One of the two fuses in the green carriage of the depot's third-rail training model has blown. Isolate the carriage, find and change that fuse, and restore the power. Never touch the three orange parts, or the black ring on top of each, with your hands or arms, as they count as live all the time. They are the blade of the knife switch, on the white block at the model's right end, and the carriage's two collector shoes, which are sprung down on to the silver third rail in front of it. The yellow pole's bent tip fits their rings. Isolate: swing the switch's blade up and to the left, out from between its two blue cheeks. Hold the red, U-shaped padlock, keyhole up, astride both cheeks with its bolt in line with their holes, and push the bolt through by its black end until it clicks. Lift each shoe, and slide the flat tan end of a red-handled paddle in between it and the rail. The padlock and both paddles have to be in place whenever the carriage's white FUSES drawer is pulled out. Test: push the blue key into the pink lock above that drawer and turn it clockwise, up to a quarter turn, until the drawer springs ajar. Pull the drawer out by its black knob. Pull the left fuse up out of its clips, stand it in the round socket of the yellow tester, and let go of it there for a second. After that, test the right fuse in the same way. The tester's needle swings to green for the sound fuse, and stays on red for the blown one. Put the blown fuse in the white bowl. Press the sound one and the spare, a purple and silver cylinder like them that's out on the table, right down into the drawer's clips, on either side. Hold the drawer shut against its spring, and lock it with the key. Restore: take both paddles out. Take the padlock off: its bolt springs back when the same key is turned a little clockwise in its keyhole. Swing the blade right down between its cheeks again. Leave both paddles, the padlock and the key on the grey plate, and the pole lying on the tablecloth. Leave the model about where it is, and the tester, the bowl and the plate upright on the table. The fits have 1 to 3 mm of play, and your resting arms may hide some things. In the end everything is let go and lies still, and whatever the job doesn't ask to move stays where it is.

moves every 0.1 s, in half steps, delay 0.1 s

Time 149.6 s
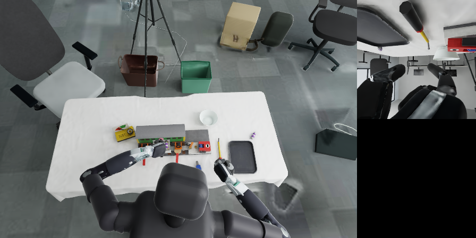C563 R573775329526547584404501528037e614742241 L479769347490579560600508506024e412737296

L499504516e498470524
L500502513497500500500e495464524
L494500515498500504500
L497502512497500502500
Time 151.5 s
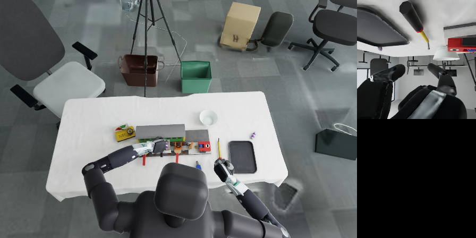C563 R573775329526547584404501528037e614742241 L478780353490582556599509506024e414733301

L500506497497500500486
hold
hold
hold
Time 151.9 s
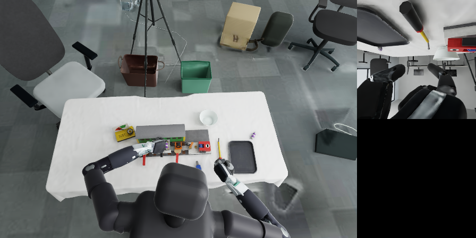C563 R573775329526547584404501528037e614742241 L478781353489583555599509506018e414734301

hold
L500500500500500500486
L500500500500500500486
L500500500500500500490
L500500500500500500490
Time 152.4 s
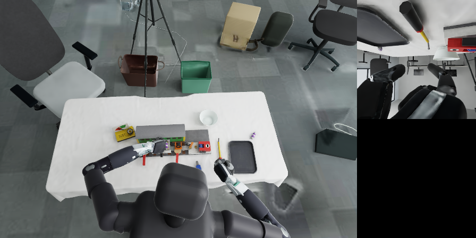C563 R573775329526547584404501528037e614742241 L478781353489583555599509506017e414733301

L500500500500500500490
L500486500
L500472500
L501464502
L500462503
L500464503
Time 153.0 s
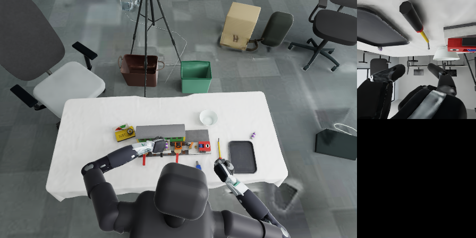C563 R573775329526547584404501528037e614742241 L478776352490583554599508506017e413732301

L498464504e491470512
L500476503e494474509
L498490504
hold
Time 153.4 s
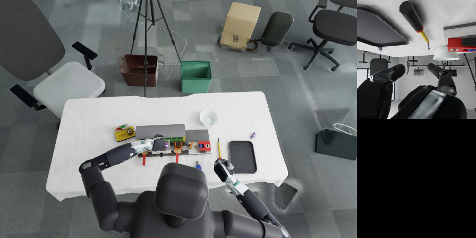C563 R573775329526547584404501528037e614742241 L478771352490583554599508506017e412728302

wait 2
L489478496502488489490
L480460487500476477490
L474456485498472474490
L475458484497474472490
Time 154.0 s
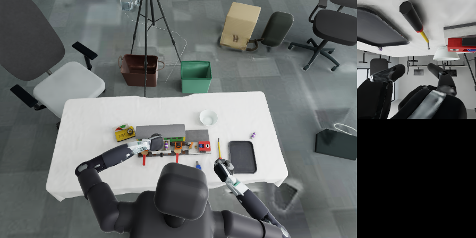C563 R573775329526547584404501528038e614742241 L476765351493584554599497517017e408727299

L474460485498474474490
L472462486498472474490
L474466489498472474490e467476467
L476468491498472474490e470474467
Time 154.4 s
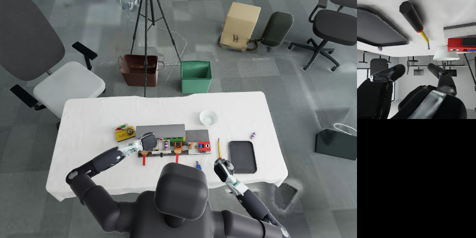C563 R573775329526547584404501528038e614742241 L472757348501586552591478536017e402725292

L474468492499472476490
L476474491498474474490
L475478494499474473490
L475478497498472474490
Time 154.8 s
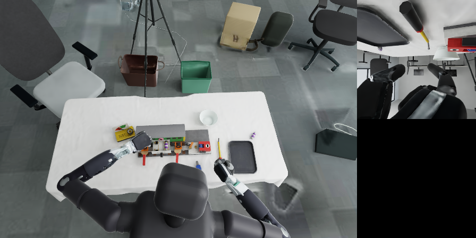C563 R573775329526547584404501528038e614742241 L467750347508585552575461553017e397723285

L476480495497472472490
L478482497498474474490
L476488498498472474490e487498467
L476488501497472472490e490500467
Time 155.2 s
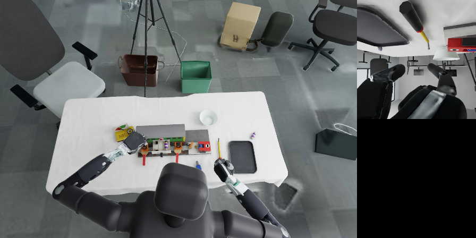C563 R573775329526547584404501528038e614742241 L463746346514584553554449567017e394723278

L475492504498474474490
L476494505499472473490
L479498506497472472490
L480502507497474472490
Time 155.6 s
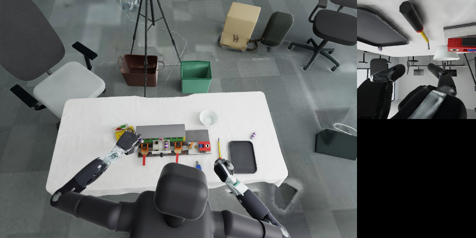C563 R573775329526547584404501528038e614742241 L458744347520581555524441577017e394727271

L480504510498474471490
L478506511498472471490
L477508513497472472490
L478510514497472472490
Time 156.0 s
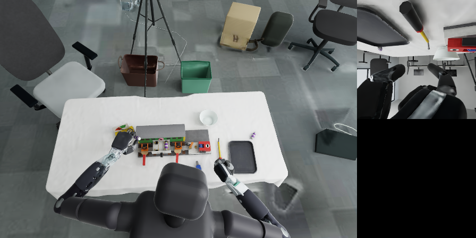C563 R573775329526547584404501528038e614742241 L454744350525577559496440580017e396733266

L479514516498472471490
L480516517498474471490
L479518519498472471490
L479520521498472471490
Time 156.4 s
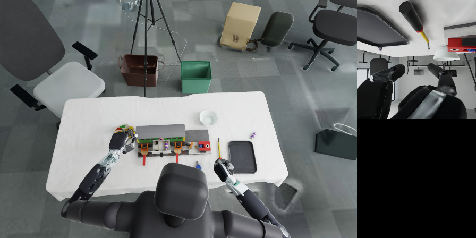C563 R573775329526547584404501528038e614742241 L449747354528572564468444577017e401742263

L480524523497472472490
L480526523497472472490
L481528527498474471490
L480532530500472470490
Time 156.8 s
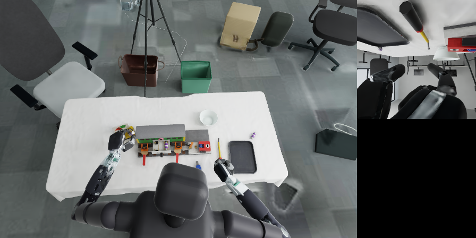C563 R573775329526547584404501528038e614742241 L445753358529567568443454569017e408750262

L483538533498472471490
L484542535497472470490
L483546538498474471490
L483550540498474471490
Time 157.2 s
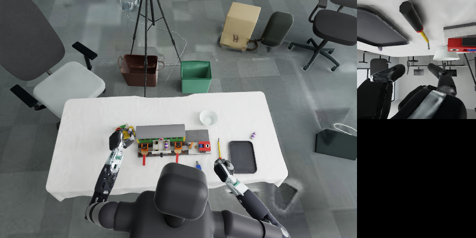C563 R573775329526547584404501528038e614742241 L441760365528563573425467557017e418758263

L483552543498472471490e574536524
L486550541499474473490e572530526
L495530524500484483490
L496524521499488486490
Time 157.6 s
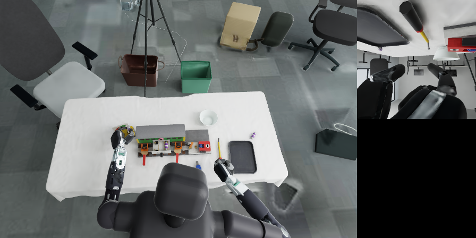C563 R573775329526547584404501528038e614742241 L438771373525558577410484541017e431764268

L490528523500486483490
L494530522498486484490
L495522516500490490490
L498518511501494494490
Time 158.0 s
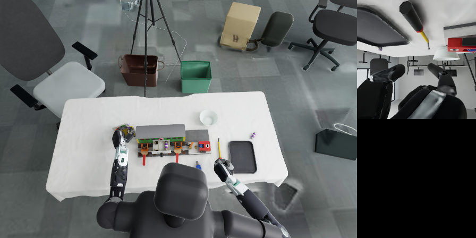C563 R573775329526547584404501528038e614742241 L436775377523557579406492533017e435765271

L499518506
L500516503500498497490
L498514501
L500512503
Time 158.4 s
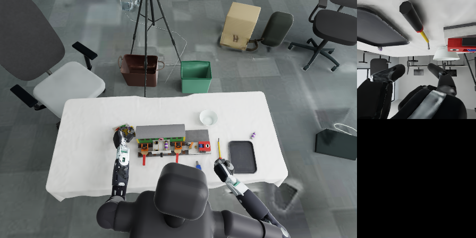C563 R573775329526547584404501528038e614742241 L435779378523556580405494531017e437765272

L500512503500498497490
L500510503
L500510503
L500506503
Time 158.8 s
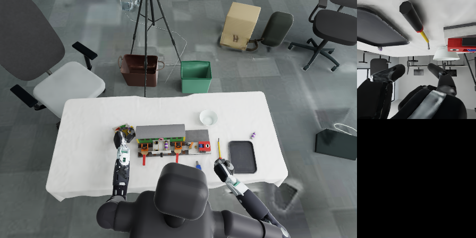C563 R573775329526547584404501528038e614742241 L435781378523556580405495530017e438766272

hold
hold
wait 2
L500506500
L500510500
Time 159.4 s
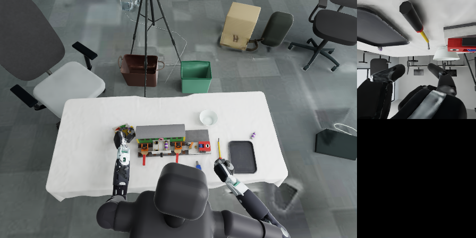C563 R573775329526547584404501528038e614742241 L435782378523555580405495530017e438766273

L500512500
L500508500
L500508500
L500510500
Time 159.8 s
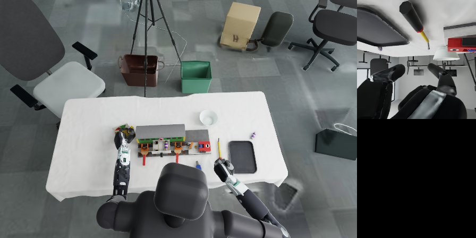C563 R573775329526547584404501528038e614742241 L435784378523555580405495530016e439766273

L500510500
L500510500
L500510500
L500508500
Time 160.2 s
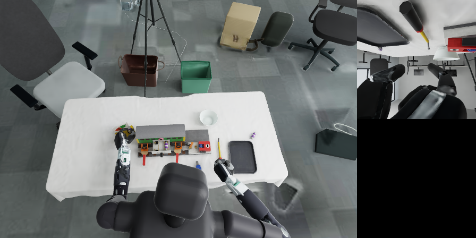C563 R573775329526547584404501528038e614742241 L435786378523556580405495530016e439766273

L500508500
L500510500
L500510500
L502506499
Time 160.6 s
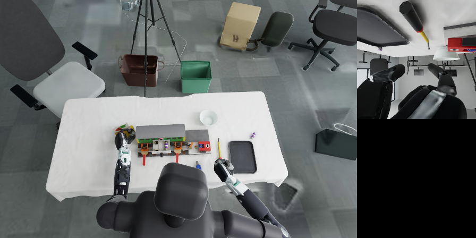C563 R573775329526547584404501528038e614742241 L435787379523555580405495530016e439766273

hold
hold
hold
L499500498499500498524
L500500500499500498524
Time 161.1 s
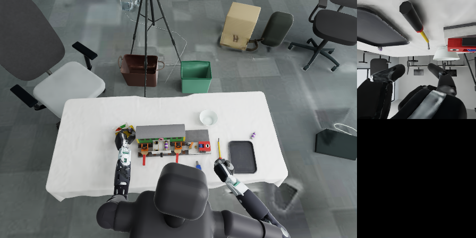C563 R573775329526547584404501528038e614742241 L435788378523555580405496530017e439766273

L500500500500500500517
L499500498500500500505
hold
hold
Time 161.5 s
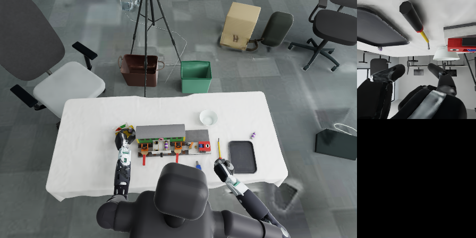C563 R573775329526547584404501528038e614742241 L435788378523555580405496530026e439765274

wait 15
L502500509488500504500
L504500515475500507500
L505494514486500505484
L502494506500500503484
hold
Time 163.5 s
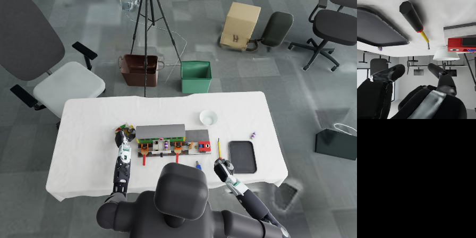C563 R573775329526547584404501528038e614742241 L436788380521564574405497530022e438765276

hold
hold
hold
L503500500498500501486
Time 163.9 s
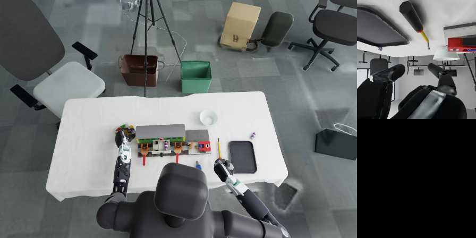C563 R573775329526547584404501528038e614742241 L435788380521564574405497530018e438765276

L503500500500500500486
L501498502500502500489
L500498500500500500490
L500500500500500500490
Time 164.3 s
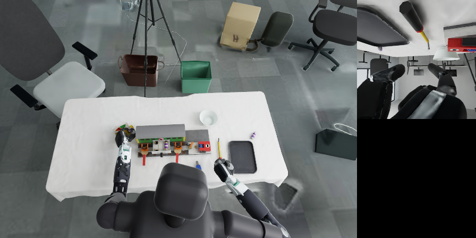C563 R573775329526547584404501528038e614742241 L436788380521564574405496530017e438765276

L500484500
L500468500
L500460500
L499460498
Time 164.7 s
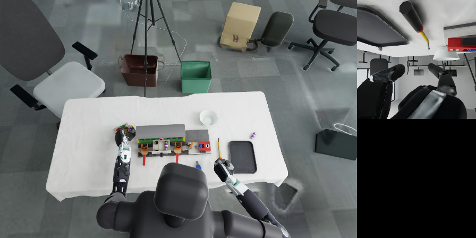C563 R573775329526547584404501528038e614742241 L436783380521564574405497530017e437764276

L497456492
L495452486
L496470458503494500490
L496490435506490501490e529522435
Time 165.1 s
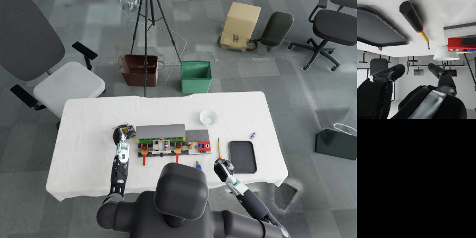C563 R573775329526547584404501528038e614742241 L436774378521564574405496530017e436764274

L499508446502494499490e533518447
L500508447502492496490
L499504436506490498490
L499508446503494498490
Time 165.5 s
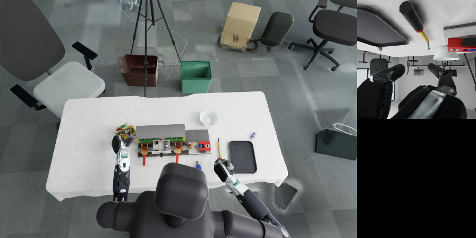C563 R573775329526547584404501528038e614742241 L436774364516560578403496523017e441768261

L499508446503494498490
L499504443504492499490e541502444
L499508446502492499490e546500448
L500506470
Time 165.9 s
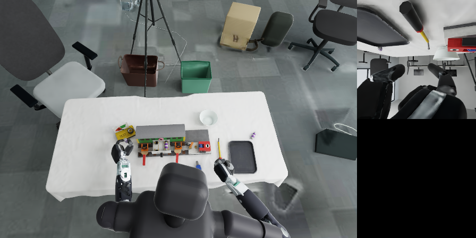C563 R573775329526547584404501528038e614742241 L436775354513558581402496518017e447768251

L498504474502496499490
L498502471
L501504472502496499490
L500502477e527496479
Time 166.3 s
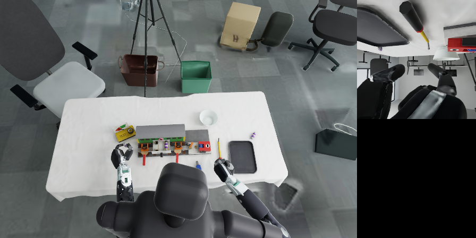C563 R573775329526547584404501528038e614742241 L435775350511557581401496516017e451768246

L501502482500496500490e525498483
L498502484
L498502487
L500502487502498499490
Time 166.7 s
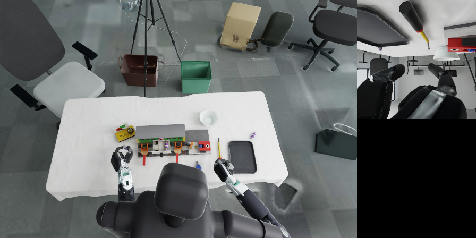C563 R573775329526547584404501528038e614742241 L435775346509557582401496514017e454767243

L500500487
L500500487
L500500493
hold
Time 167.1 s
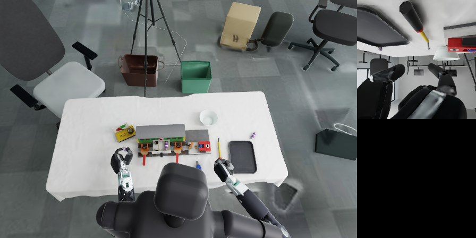C563 R573775329526547584404501528038e614742241 L435775344509556582401496513017e455767240

hold
hold
L511502494501512512490
L521502491503522523490
L520502490499524528490
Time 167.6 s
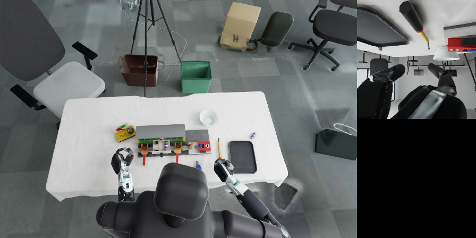C563 R573775329526547584404501528038e614742241 L437775343511555583402491519017e453766239

L520502490499526528490
L520502490501526527490
L519504488499526528490
L520504490499526528490
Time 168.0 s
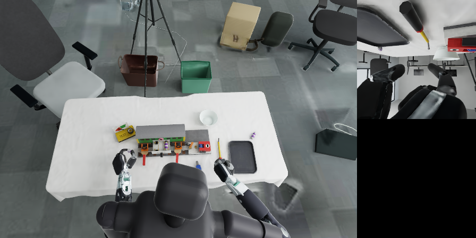C563 R573775329526547584404501528039e614742241 L442775341515558580413469539017e445764235

L520502490502526529490
L520502490502526529490
L520504490499526528490
L520502490499526528490
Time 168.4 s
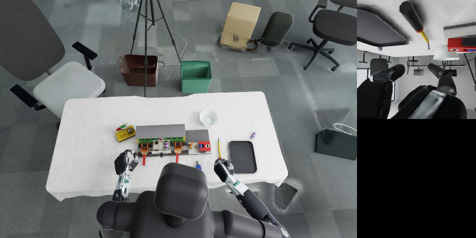C563 R573775329526547584404501528039e614742241 L446776340518560578427455552017e438762234

L520502490502526529490
L520504490501526527490
L520504490499526528490
L523504490500528530490
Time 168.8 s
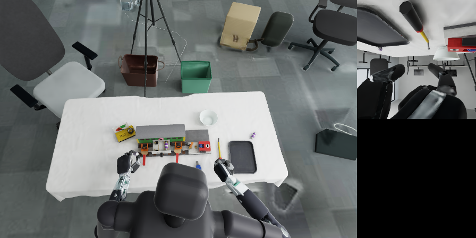C563 R573775329526547584404501528039e614742241 L451777337519565574452441565017e429759234

L523502490502528529490
L522502493501526527490
L522502493501526527490
L522502493503526528490
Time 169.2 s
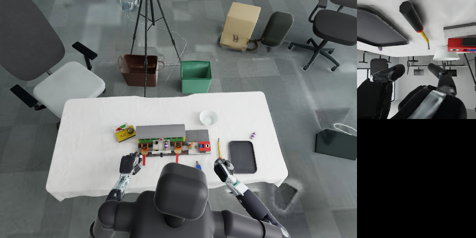C563 R573775329526547584404501528039e614742241 L456777335520569570479433571017e421756237

L521502491502526529490
L521504491501528527490
L522502493501528527490
L521504494502526529490
